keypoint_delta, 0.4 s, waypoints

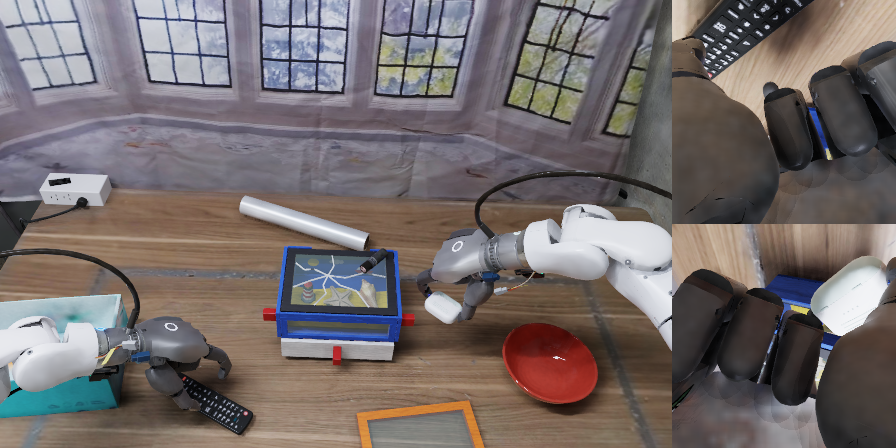R 217 766 614, 13 98 12, 68 0 -73, 56, tips -55 -128 238, -52 -200 238, -17 -140 136, 2 -141 135, 18 -144 125. L -194 859 498, 15 99 -8, 49 0 87, 56, tips -66 132 230, -65 199 229, -28 144 137, -6 148 132, 11 152 128. Camera 918, 2 69 72, 100 -3 0

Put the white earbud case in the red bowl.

R651554475539501464472500523i500500500 L500500500503500504498500496t500500500i500500500
